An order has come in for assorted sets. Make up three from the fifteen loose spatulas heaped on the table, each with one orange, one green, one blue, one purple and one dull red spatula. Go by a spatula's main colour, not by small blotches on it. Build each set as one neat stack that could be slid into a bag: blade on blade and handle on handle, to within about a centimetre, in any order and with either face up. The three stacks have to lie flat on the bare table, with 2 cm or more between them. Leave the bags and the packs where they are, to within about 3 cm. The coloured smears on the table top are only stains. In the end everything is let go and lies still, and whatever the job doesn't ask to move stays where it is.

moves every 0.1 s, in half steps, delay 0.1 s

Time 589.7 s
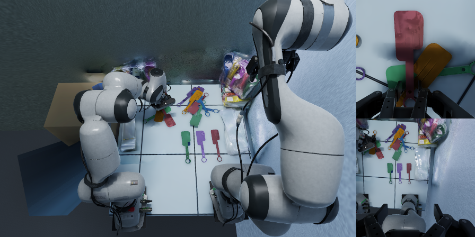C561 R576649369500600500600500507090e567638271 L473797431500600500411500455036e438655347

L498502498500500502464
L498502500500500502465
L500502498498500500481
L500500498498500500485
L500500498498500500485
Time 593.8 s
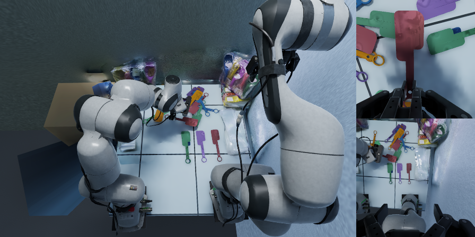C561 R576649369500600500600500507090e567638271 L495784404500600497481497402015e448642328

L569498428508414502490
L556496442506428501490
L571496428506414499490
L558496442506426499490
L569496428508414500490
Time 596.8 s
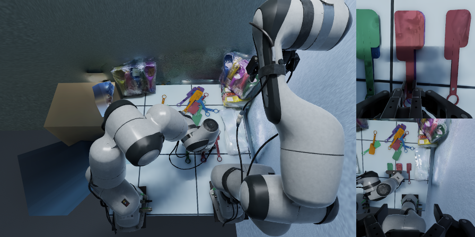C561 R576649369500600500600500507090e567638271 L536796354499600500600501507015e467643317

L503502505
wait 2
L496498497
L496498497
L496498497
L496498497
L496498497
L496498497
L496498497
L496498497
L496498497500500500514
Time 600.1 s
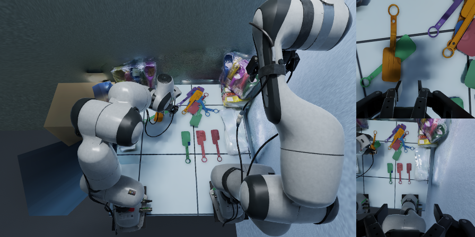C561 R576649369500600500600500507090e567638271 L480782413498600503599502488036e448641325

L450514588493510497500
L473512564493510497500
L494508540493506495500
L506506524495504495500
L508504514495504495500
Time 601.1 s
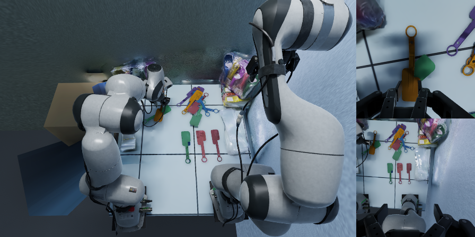C561 R576649369500600500600500507090e567638271 L471783426499600501599501483036e446646334

L501504506
L499502504
hold
hold
L498498498
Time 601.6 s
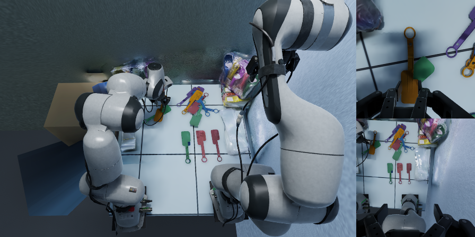C561 R576649369500600500600500507090e567638271 L471784428500600499598500482035e446647336

L499498496
L499498496
L499498496
L499498496
L499498496
L499498496
L499500504
L502502513
L505512536
L509520559
L511542578
L513562588
L511572578
L510574565
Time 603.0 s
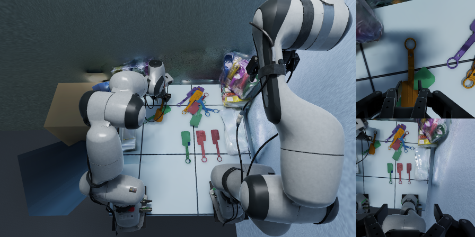C561 R576649369500600500600500507090e567638271 L472787436500600500598500483035e447652341

L508560544
L504544531
L504528523
L502520519
L501516516
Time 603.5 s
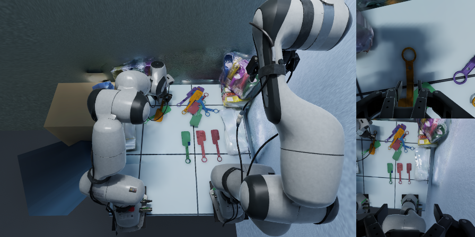C561 R576649369500600500600500507090e567638271 L473796441500600498599500483035e448659349

L501518515
L501516515
L501516515
L501514516
L501512516
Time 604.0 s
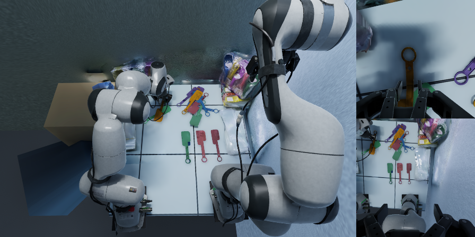C561 R576649369500600500600500507090e567638271 L473797441500600498599500483035e449660350

L501512516
L501512516
L501510516
L502508513
L500504508
hold
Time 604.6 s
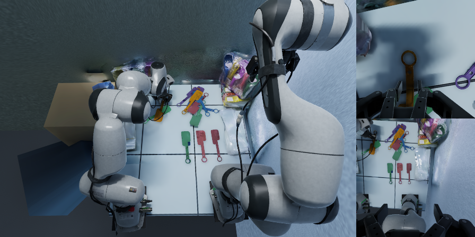C561 R576649369500600500600500507090e567638271 L473798443500600499599499483035e449661351

hold
hold
hold
L499498496
L499498496
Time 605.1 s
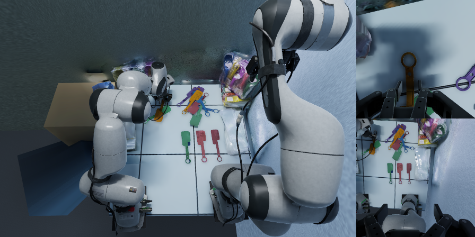C561 R576649369500600500600500507090e567638271 L473798443500600499598500482035e449661351

L499498496
L499498496
L499498496
L499498496
L499500496
L499504496500496500500
L499504496
L501506496
L501506496
L501506496
L501506496
L501506496
L501506496
L500504498
L500504498
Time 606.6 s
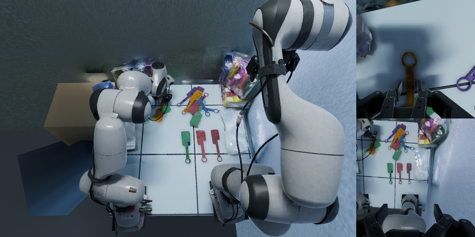C561 R576649369500600500600500507090e567638271 L473799443500600500599500483035e449661351

L500504498
L500504498
L500504498
L500504498
L500504498
L500504498
L500504498
L500504498
L500502498500500500464
L500502498500502500464
L500502498500502500465
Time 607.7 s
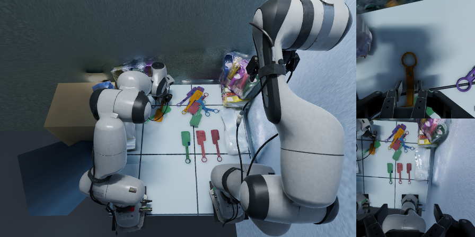C561 R576649369500600500600500507090e567638271 L473799443500600500599500483035e449661351

L497504495500500500481
L494504497500500500485
L494504497500500500485
L494494497498500500485
L494484497
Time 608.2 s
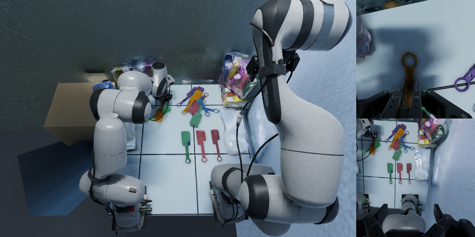C561 R576649369500600500600500507090e567638271 L474798443500600501599500483015e449661351

L495466495
L495448495
L495434495
L495426493
L494432491
L494442489
L494456487
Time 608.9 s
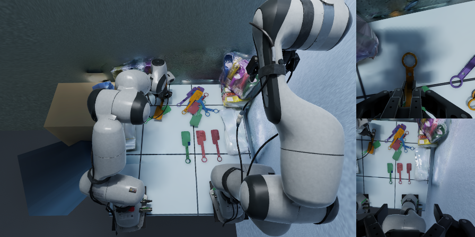C561 R576649369500600500600500507090e567638271 L474791444500600502599500483015e449658348

L494466487
L496474487
L496476489
L496478489
L496478491
L496476491
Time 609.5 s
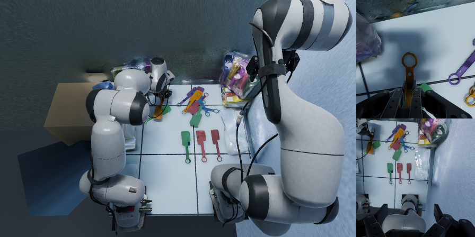C561 R576649369500600500600500507090e567638271 L474789444500600501599501483015e448657347

L497478493
L499482496
L500492498
hold
L504506499
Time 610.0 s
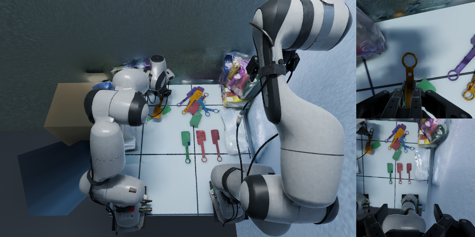C561 R576649369500600500600500507090e567638271 L473786443499600500599501484015e448655345

L504506499
L506506499
L506504501
L504504503
L501504504
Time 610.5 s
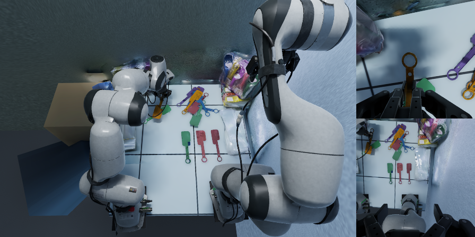C561 R576649369500600500600500507090e567638271 L473786442500600499599500484015e448655345

L501504504
L501504504
L501504504
L501502504
L501502504
L501502506
L501500506
L509496498502510500490
L516492489502518500490
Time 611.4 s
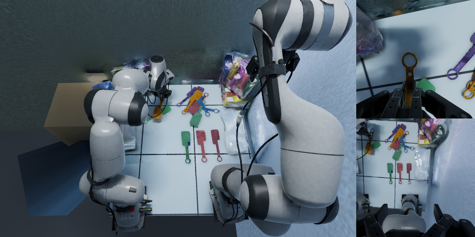C561 R576649369500600500600500507090e567638271 L473786442500600499599500483015e448655346

L539488465502544500490
L556484442502564500490
L581482406502590502490
L597478376503606505490
L605476359505616505490
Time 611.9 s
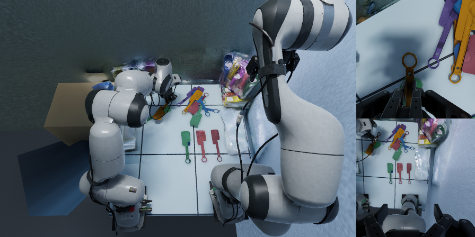C561 R576649369500600500600500507090e567638271 L486787435503600499586497449015e449654343

L606478352505618505490
L602482351507620507490
L602484355507620507490
L603488359507622505490
L602488363507622505490
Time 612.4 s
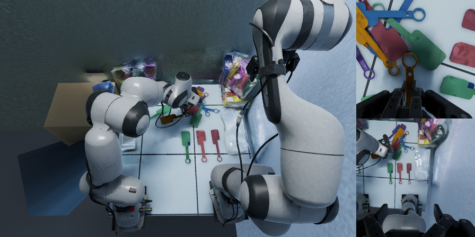C561 R576649369500600500600500507090e567638271 L511785409503600497526497404015e453648335

L601490367509622506490
L603490369509622506490
L605490370509622504490
L606490372509622504490
L606496374509622504490
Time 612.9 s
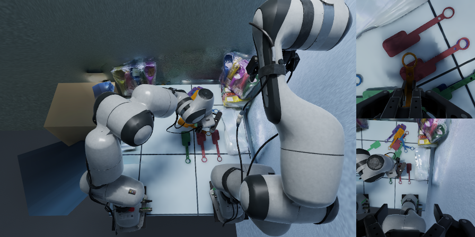C561 R576649369500600500600500507090e567638271 L535784383502600497449498414015e458646330

L608502376507620503490
L594520392506612503490
L585534411506602503490
L562550445504578503490
L547560470504556503490
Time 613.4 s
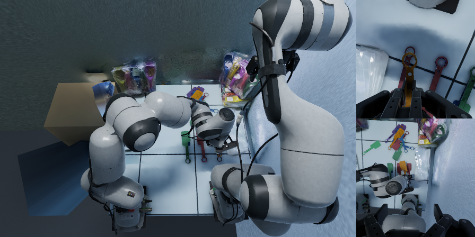C561 R576649369500600500600500507090e567638271 L555785359501600499405501470015e464648329

L530560492504534503490
L519556506504518503490
L512542512504510501490
L507530516506506501490
L506520513506504501490
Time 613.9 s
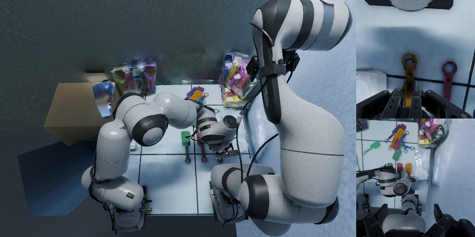C561 R576649369500600500600500507090e567638271 L559795355501600497401500487015e469654334

L504512513508504502490
L506508511508504502490
L506504511508504502490
L504504509508504502490
L504504511507504503490
L504504511507504503490
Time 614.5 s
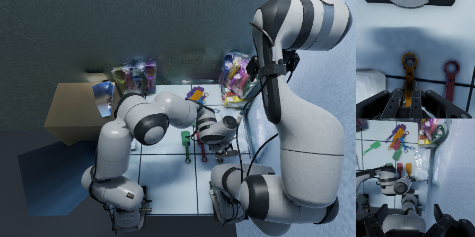C561 R576649369500600500600500507090e567638271 L559796356501600497401501488015e470655335

L505504507506502503490
L503504505
hold
hold
L496500501
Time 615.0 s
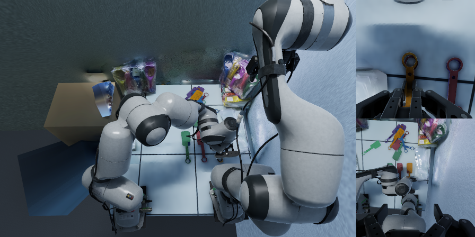C561 R576649369500600500600500507090e567638271 L560797357500600500400500490015e471655335

L494498499
L496498499
hold
hold
hold
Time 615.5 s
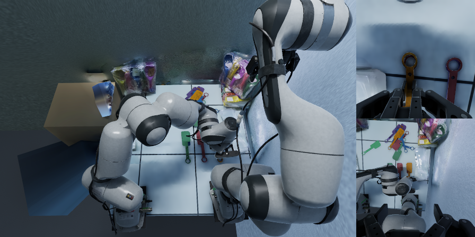C561 R576649369500600500600500507090e567638271 L559797357500600500401500489015e471656335

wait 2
L500498498500500500514
L500496498500500500514
L500496498500500500514
L498496500500500500507
L498490500
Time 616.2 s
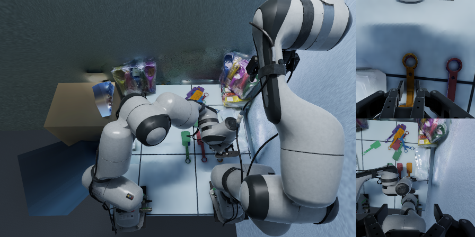C561 R576649369500600500600500507090e567638271 L560797357499600500401499489029e471656335

L498482502
L487466506500492500507
L475450512500486498507
L444440526500468498507
L414436534498452500500
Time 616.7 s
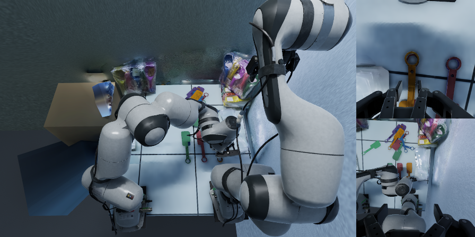C561 R576649369500600500600500507090e567638271 L560793358500600501401500485035e469654334

L368444550498434500500
L336452560500422500500
L316466566500416500500
L313476570502412498500
L317486570503412496500
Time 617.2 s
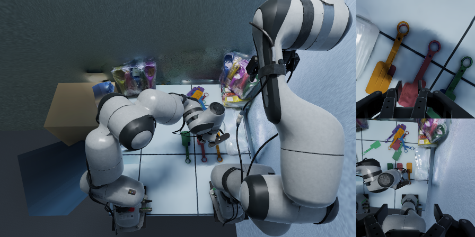C561 R576649369500600500600500507090e567638271 L538785371498600499416498445035e458645327

L321492571503410494500
L327494570503410494500
L329494573505410495500
L331494573505410495500
L335492572505410495500
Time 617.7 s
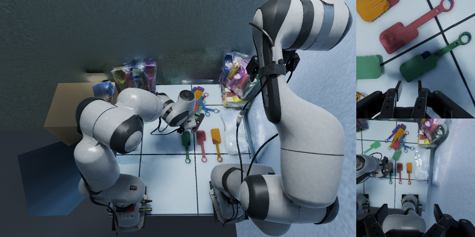C561 R576649369500600500600500507090e567638271 L505785387498600498459498409035e449640321

L335494572505410495500
L337494574505410495500
L339494575505412495500
L341494575505412495500
L362494569505418495500
